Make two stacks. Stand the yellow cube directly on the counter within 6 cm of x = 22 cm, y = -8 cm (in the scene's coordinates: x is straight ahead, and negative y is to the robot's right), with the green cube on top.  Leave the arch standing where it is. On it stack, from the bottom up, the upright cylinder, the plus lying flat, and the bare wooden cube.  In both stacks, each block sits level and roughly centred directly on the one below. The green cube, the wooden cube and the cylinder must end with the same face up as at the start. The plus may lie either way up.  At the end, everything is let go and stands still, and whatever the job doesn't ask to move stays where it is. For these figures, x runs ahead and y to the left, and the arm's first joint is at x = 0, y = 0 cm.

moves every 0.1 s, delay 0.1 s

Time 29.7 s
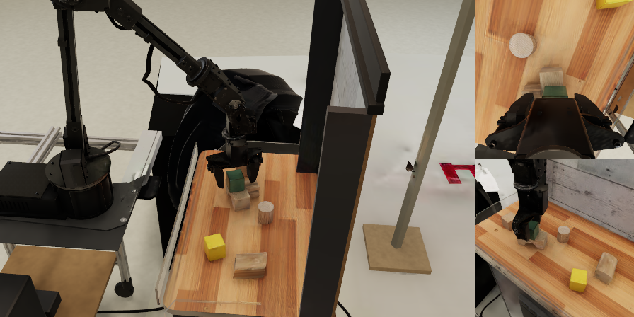C537 R497643421502600499597499524045

R500501499500501500470
R500500500500501500483
R501500499500500500488
R500500500500500500488
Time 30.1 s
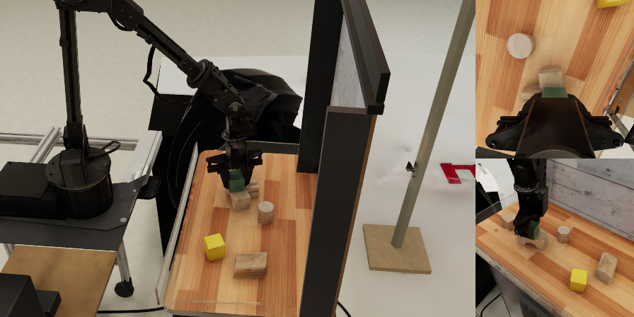C537 R497643421502600499597499524028

R500500500500500500488
R501488493
R502476487
R503481490
R503491495
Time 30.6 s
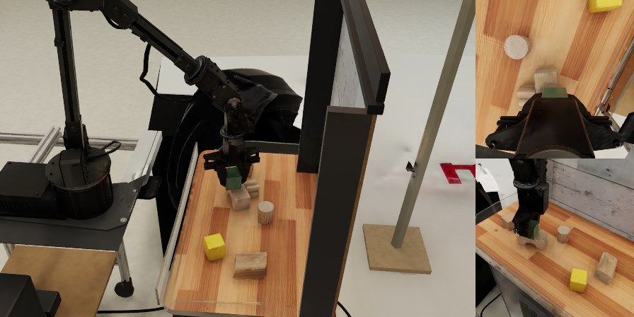C537 R495639419500600498597501524028

R503496498
R502496498
R503496498
R503495498
R502497499
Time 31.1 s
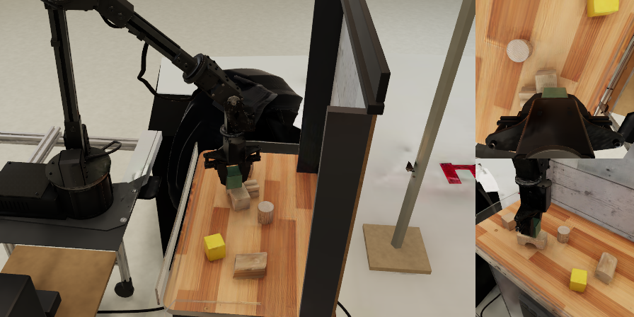C537 R496639419500600498597501525028

R501498499
hold
hold
hold
